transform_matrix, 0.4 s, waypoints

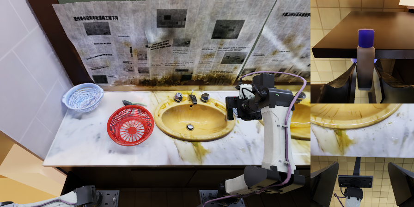R 276 -352 306, 48 2 -88, 2 -100 -1, 87. L -110 600 -247, -1 32 -95, 100 2 0, 28. Camera -129 30 888, 65 -1 -76, -1 -100 1
right matrix: 0.878 0.019 0.479 0.276 0.011 -1.000 0.019 -0.352 0.479 -0.012 -0.878 0.306; gripper: 0.087
left matrix: -0.022 1.000 -0.006 -0.110 0.946 0.023 0.322 0.600 0.322 0.002 -0.947 -0.247; gripper: 0.028

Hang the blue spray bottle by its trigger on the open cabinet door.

left matrix: -0.018 1.000 -0.014 -0.111 0.944 0.021 0.329 0.594 0.330 -0.008 -0.944 -0.260; gripper: 0.000
